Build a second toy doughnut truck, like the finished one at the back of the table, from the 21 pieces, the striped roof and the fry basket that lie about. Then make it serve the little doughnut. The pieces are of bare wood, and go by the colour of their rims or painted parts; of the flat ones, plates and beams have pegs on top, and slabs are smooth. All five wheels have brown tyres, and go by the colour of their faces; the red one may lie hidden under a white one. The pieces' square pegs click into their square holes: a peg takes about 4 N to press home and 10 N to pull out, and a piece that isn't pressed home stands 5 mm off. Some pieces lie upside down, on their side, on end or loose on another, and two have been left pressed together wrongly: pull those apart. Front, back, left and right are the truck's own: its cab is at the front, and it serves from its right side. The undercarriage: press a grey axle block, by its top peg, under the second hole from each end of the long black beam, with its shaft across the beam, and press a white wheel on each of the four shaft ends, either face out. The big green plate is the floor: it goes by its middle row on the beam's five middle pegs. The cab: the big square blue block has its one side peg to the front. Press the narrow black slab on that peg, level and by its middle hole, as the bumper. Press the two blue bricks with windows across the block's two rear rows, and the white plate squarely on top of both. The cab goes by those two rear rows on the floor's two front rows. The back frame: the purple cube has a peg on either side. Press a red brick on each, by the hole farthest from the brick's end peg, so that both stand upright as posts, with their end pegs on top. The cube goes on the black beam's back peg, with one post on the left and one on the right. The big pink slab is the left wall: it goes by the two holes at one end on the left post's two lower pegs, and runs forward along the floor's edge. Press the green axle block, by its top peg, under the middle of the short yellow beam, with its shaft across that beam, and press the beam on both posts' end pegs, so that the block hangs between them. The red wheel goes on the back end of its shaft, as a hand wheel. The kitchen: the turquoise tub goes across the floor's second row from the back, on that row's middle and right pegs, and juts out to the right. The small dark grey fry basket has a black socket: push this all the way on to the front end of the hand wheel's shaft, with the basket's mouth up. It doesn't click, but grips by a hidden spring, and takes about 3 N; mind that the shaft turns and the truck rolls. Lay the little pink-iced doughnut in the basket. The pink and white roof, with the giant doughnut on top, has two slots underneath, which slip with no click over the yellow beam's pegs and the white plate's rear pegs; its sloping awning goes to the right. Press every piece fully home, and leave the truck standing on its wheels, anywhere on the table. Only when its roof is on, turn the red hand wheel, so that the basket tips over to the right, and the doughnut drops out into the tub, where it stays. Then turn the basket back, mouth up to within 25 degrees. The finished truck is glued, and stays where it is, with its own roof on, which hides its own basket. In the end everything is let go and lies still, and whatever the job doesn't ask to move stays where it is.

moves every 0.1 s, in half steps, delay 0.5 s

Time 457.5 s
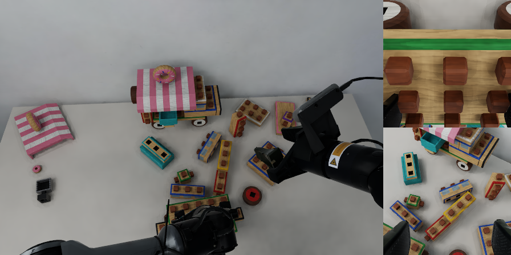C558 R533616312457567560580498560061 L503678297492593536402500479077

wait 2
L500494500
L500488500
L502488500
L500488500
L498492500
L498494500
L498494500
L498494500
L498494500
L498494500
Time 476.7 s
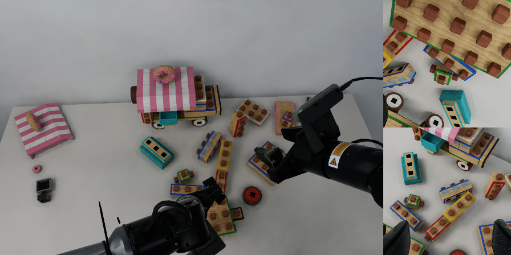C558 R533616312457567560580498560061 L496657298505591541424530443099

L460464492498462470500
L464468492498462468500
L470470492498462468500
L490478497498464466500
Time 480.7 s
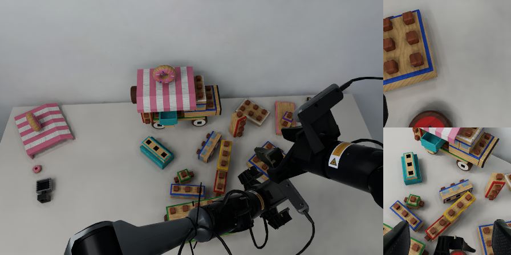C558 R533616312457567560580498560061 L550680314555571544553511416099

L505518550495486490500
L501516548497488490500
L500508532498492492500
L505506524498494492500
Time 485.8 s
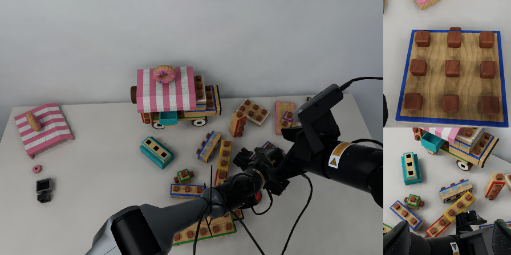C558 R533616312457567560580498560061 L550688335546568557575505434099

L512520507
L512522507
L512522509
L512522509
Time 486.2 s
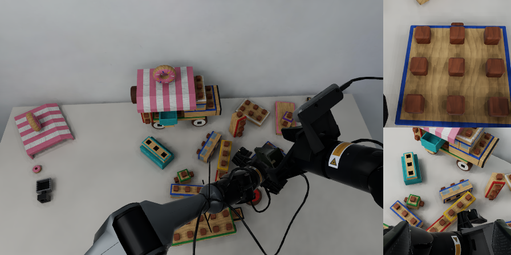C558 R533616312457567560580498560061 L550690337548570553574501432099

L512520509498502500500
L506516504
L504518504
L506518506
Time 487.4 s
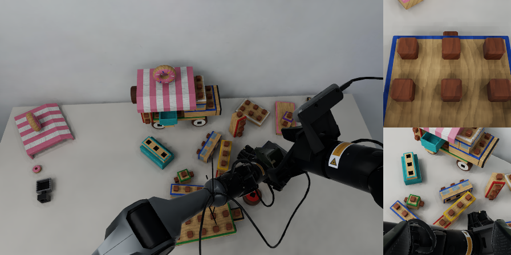C558 R533616312457567560580498560061 L555695340552569551571498430099

L496512500
L496512500
L496510500
L496510500
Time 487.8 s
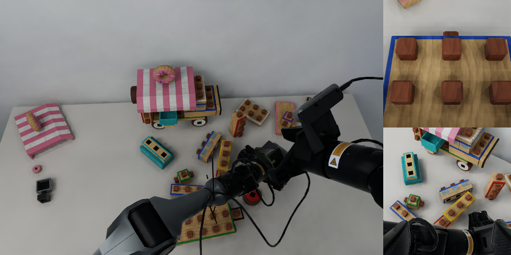C558 R533616312457567560580498560061 L556696341552569551571498430099

L496512498
L496512500
L496512500
L496512500
L496512500
L496512500
L496510498
L496506498
L498504500
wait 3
L498502498500500500460
L498502498500500500460
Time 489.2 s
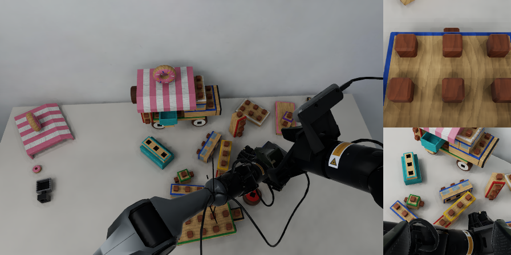C558 R533616312457567560580498560061 L555697341551569550571498430099

L498502498500500500460
L500502498500500500460
L500502498500500500460
hold
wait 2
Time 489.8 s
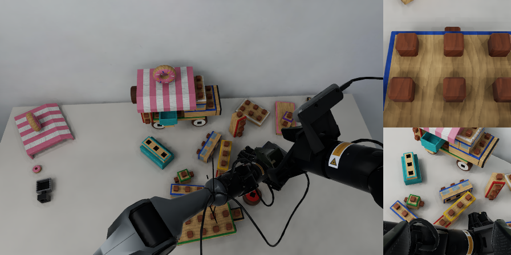C558 R533616312457567560580498560061 L555697341551570550571498430095

hold
L502488500
L504474500500500498490
L500450506
L493426512502498496490
L485406525508496494490
L480388541513494491490
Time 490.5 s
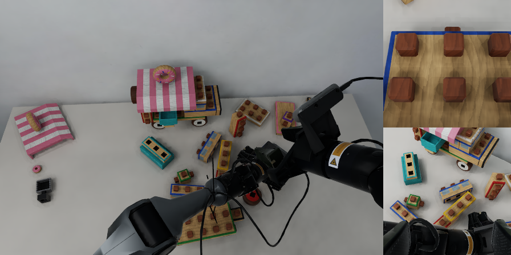C558 R533616312457567560580498560061 L555697341551570551572498430095

L477384547515492489490
L473386549517492489490
L471386547519492489490
L471384547519492489490
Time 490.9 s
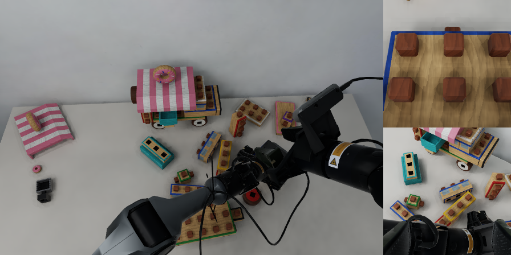C558 R533616312457567560580498560061 L553692342549571551573499431095

L467388546521494489490
L461392548521494489490
L457394550523494489490
L451402549523494489490
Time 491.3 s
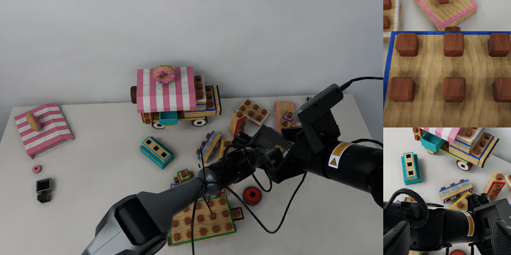C558 R533616312457567560580498560061 L548680349549566557576500435095

L449406549524494491490
L447410547524494491490
L442416545524494495490
L436422543524496497490
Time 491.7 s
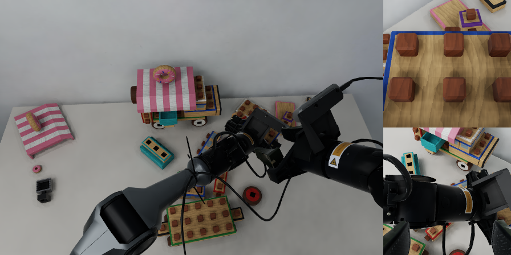C558 R533616312457567560580498560061 L542669356548561563578503438095

L434426541524496497490
L436420539528502494490
L440412535532506492490
L465422522526508491490
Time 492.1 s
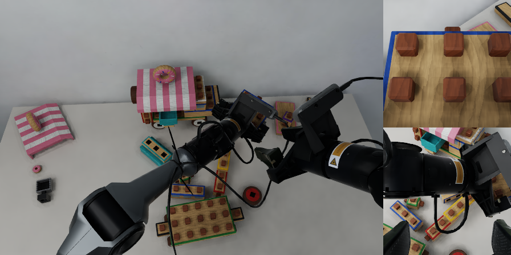C558 R533616312457567560580498560061 L531660365544554572582509443095

L504414504525516483490
L534406492527526475490
L553396477530534470490
L556390471532536468490
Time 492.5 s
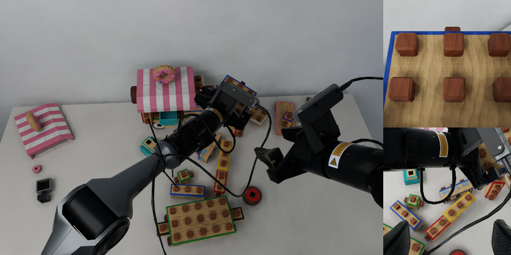C558 R533616312457567560580498560061 L521654371543547577582515445095

L513400473529532478490
L471412476529528488490
R501504512500504500500 L435438481522522497490
R503506526498506498500 L419460480518518505490
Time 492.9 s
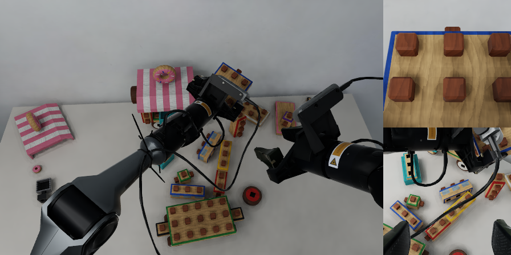C558 R533616312457567560580498560061 L523646372554534577578514439095

R502508536496510498500 L419474478512516507490
R507514558496514498494 L432488460508520506490
R512520575496518500494 L443496445504526504490
R516522583496520500500 L453502433500530504490
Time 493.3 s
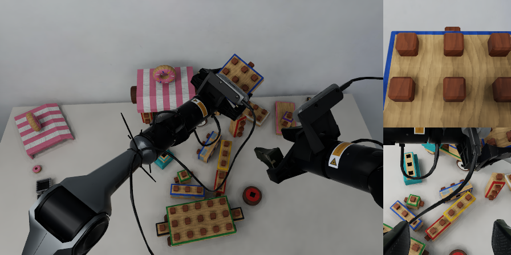C558 R533616312457567560580498560061 L521637369567520571569517430095

R519524587496522500495 L464512430496530502490
R521526585496522500495 L472522430490530499490
R525528587496522498500 L476530431486528497490
R517518561498514498500 L485514451492520498490
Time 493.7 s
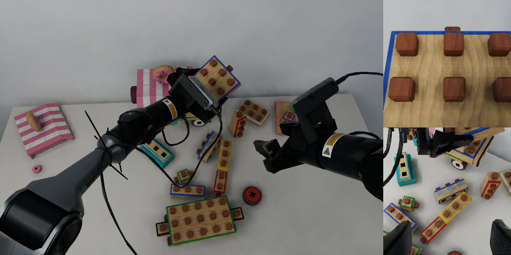C558 R534619321462570561584498554056 L507640364573524564560522423095

R521520559498514500500 L488518453490516495490
R525524563498516500500 L489524451486514495490
R532530576498518500500 L487538443480516495490
R521524555498514500500 L492520460486512495490
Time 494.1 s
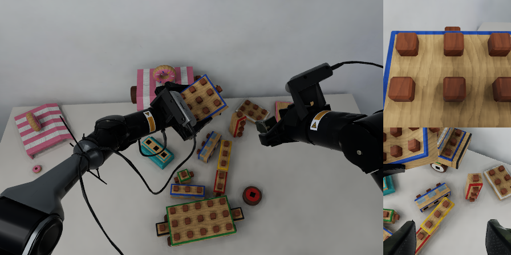C558 R537624333469572562589499545052 L502646355580529552548518414095

R525526555498514500500 L494518462486512493490
R531528562498516500500 L494524460484512491490
R538534572498518498500 L493536452480512491490
R544542572498518498500 L492538454480512493490
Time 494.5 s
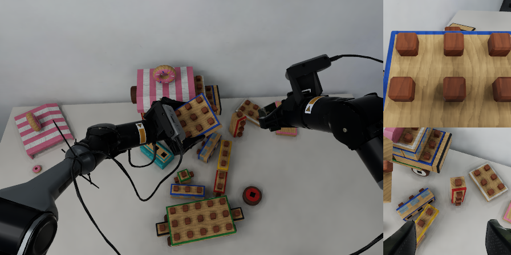C558 R540628342475574562593500538052 L499654347584534542541509409095

R546544571498518498500 L494532458482510493490
R546544569498518500500 L494524464482508493490
R549544565498518500500 L496516470486506491490
R551546563496518500500 L497510476488506493490
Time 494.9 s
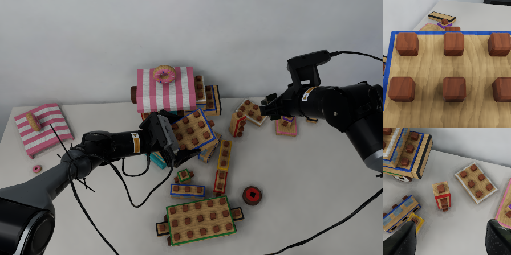C558 R545633351480576562595501530052 L497660341587536534536500407095

R553546561496518498500 L499506480492506494490
R555548559498518498500 L501500486494504494490
R557550555498518498500 L503496490496502494490
R557552553498518500500 L502492494
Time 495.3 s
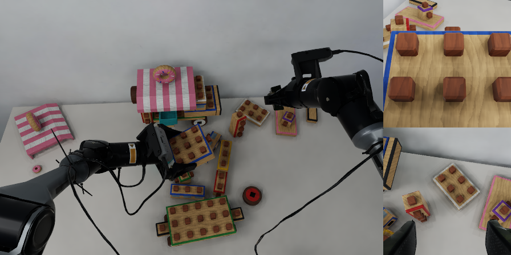C558 R553642363487578561598501520052 L496666334589538526532490406095

R557552549498518500500 L502492496
R560552547498516500500 L502492496
R560552545498516500500 L502492498
R562554541498516498500 L502490498
